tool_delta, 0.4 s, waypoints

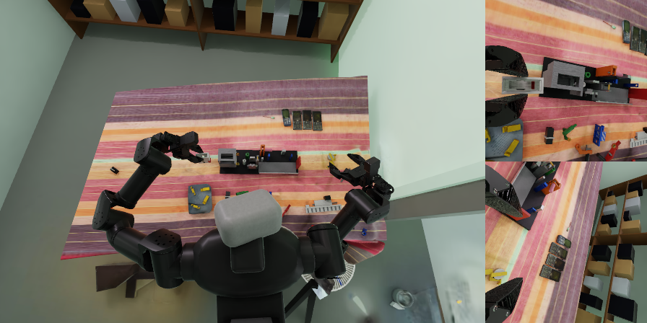R 422 1036 336, -36 56 75, 91 1 42, 92. L -215 1071 361, 49 87 4, 9 0 -100, 27. Camera 1286, -1 96 30, 100 2 0

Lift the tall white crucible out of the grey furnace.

L433504549503500495474
